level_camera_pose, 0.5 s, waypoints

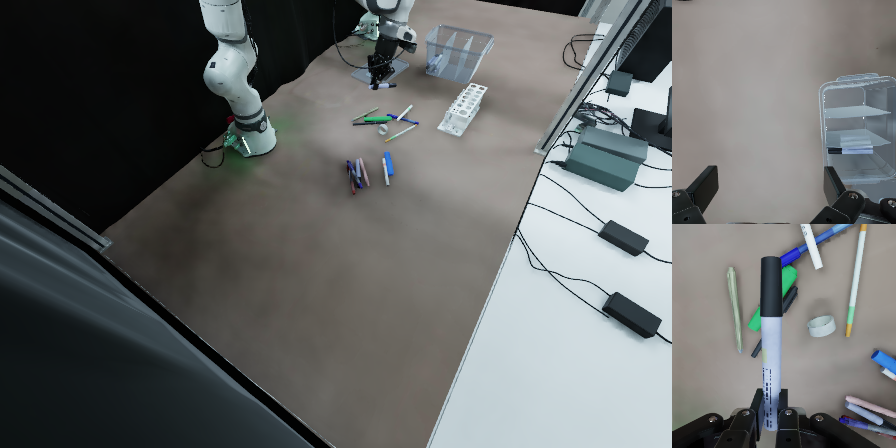R 109 672 1078, -27 95 -16, 55 1 -84, 15. L 670 384 1560, 3 100 6, -61 7 -79, 88. Camera 862, -5 83 55, 100 6 0
R527668519473595484555501416015 L668596640503600506439507421088

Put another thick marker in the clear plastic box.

R563658563511599509570498429000
